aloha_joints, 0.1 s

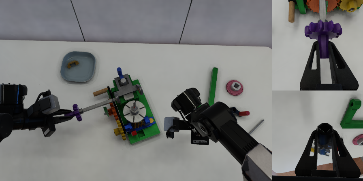R joints 36 104 -93 71 -14 -52, 269 -187 113, 22 -13 -97, 97 -2 22, 21. L joints 0 90 -66 39 -44 58, 288 224 138, 30 -72 -63, -93 -38 0, 16. Camera 71 4 894, 38 1 -93, 3 -100 0
[-0.008, 1.564, -1.158, 0.680, -0.770, 1.011, 0.16, 0.634, 1.811, -1.625, 1.236, -0.238, -0.910, 0.22]

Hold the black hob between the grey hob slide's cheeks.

[-0.008, 1.564, -1.158, 0.680, -0.770, 1.011, 0.00, 0.647, 1.775, -1.658, 1.211, -0.220, -0.776, 0.00]
